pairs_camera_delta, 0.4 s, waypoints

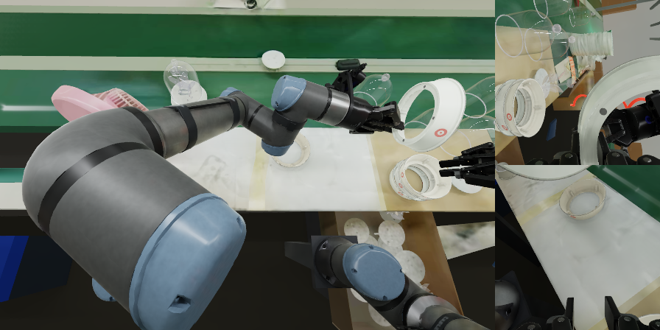R 523 9 538, -64 13 76, 50 -68 54, 32. L 373 -96 515, 95 20 23, 27 -20 -94, 19. Camera 758, 1 -33 -94

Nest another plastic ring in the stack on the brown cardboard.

R: position x=-42 y=-72 z=-101 rotation rx=-21.8 ry=-16.2 rz=+24.1 grip=-1 | L: position x=+0 y=+0 z=+0 rotation rx=+0.1 ry=+0.1 rz=+0.0 grip=-18
